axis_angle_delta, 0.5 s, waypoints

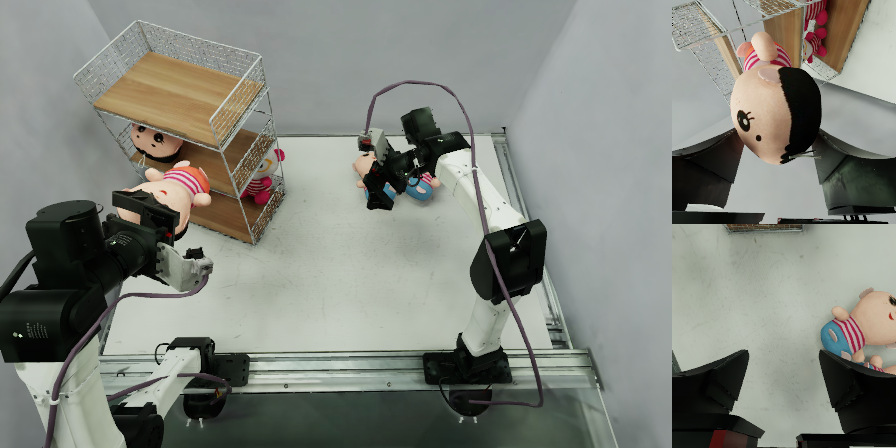R 386 -102 207, 21 67 -71, 93 -36 -7, 86. L 174 311 433, 80 -19 -57, -51 27 -82, 77. Camera -156 7 968, 51 -1 -86, -1 -100 0

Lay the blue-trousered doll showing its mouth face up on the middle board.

right position: 4.2 -2.0 -1.6; rotation: -0.26 0.02 -0.96 23.4
left position: 4.7 2.4 8.2; rotation: -0.15 -0.96 0.25 15.7; gripper: 3.6
